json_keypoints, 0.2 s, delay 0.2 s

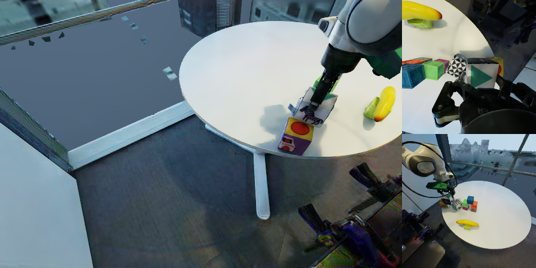R 482 -72 141, 1 0 -100, -37 93 0, 88. Camera 275 413 539, 56 -27 -78, -50 -86 -6
{"arm": {"points": [481.3, -71.6, 260.6, 502.2, -122.2, 140.9, 462.0, -21.5, 140.4]}}

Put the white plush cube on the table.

{"arm": {"points": [481.7, -71.4, 244.3, 502.6, -121.9, 124.5, 462.3, -21.3, 124.1]}}
